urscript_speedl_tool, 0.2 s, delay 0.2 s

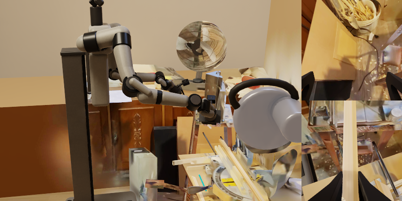R 296 704 1605, 13 71 69, 98 0 -19, 19. L 223 778 2153, 69 68 23, 13 20 -97, 89. Base. Camera 894, 0 34 94, 100 0 0

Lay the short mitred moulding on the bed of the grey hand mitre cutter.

speedl(in_tool([0.007, 0.013, 0.026, 0.08, -0.02, -0.10]), a=5) # right
rq_move(255) # right
speedl(in_tool([0.000, 0.000, 0.000, 0.00, 0.00, 0.00]), a=5) # left
rq_move(2) # left
set_base([0.000, 0.000, 0.00])
